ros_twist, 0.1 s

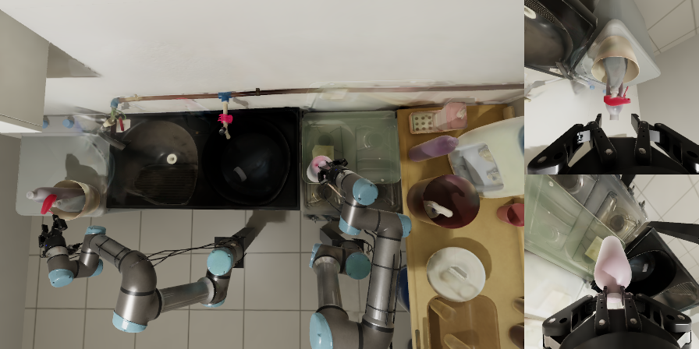R 430 -149 347, 37 32 -87, -65 76 0, 29. L 175 1071 333, 69 60 -41, -67 74 -4, 63. Camera 299 3 1531, 8 9 -99, 1 -100 -9

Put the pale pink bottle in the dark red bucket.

right_twist: {linear: {x: -0.036, y: -0.008, z: 0.125}, angular: {x: 0.00, y: 0.03, z: -0.07}}
right_gripper: {position: 0.000}
left_twist: {linear: {x: 0.000, y: 0.000, z: 0.000}, angular: {x: 0.00, y: 0.00, z: 0.00}}
left_gripper: {position: 0.064}
